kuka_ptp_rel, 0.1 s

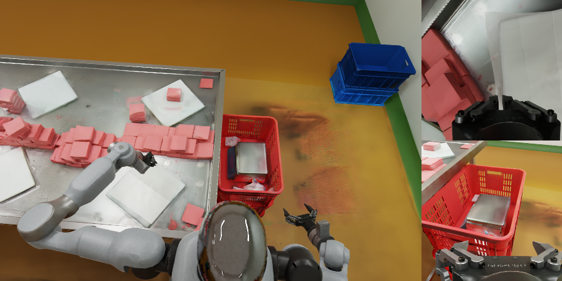R joints -122 72 72 135 20 -33 -38, 296 -338 146, 77 24 -59, 28 -96 -1, 102. L joints 3 -5 48 -108 9 -11 54, 459 339 140, 33 -26 -91, -72 55 -42, 8. Camera -87 46 1309, 52 2 -86, 7 -100 2

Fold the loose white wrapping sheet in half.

L: PTP_REL {A1 1.24, A2 6.39, A3 2.07, A4 -1.52, A5 1.42, A6 -4.28, A7 -9.25}
L: GRIP(0.0)
